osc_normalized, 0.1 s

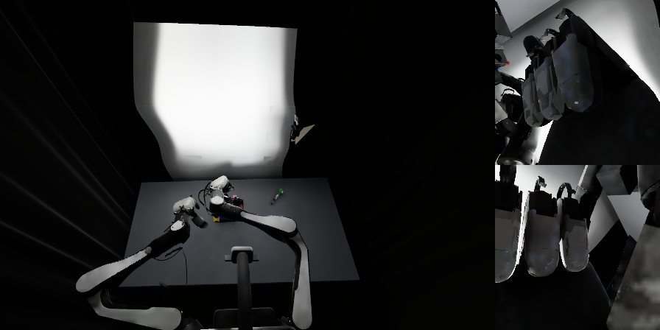R 526 67 192, 1 2 -100, -100 -9 -1, 27, tips 30 101 75, 33 48 80, 25 75 10, 40 75 -2, 55 74 -17. L 423 182 202, 28 -76 -59, 89 43 -13, 90, tips 27 -134 72, 31 -16 78, 16 -73 11, 30 -72 -4, 44 -72 -18. Camera -43 -9 1192, 62 -3 -79, -2 -100 3

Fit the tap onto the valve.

[-0.002, -0.007, 0.065, -0.001, 0.007, 0.003, 0.22, 0.000, 0.000, 0.000, 0.000, 0.000, 0.000, 0.000, 0.000, 0.000, 0.000, 0.000, 0.000, 0.000, 0.000, 0.000, 0.000, 0.000, 0.000, 0.000, 0.000, 0.000, -1.00, 0.000, 0.000, 0.000, 0.000, 0.000, 0.000, 0.000, 0.000, 0.000, 0.000, 0.000, 0.000, 0.000, 0.000, 0.000]
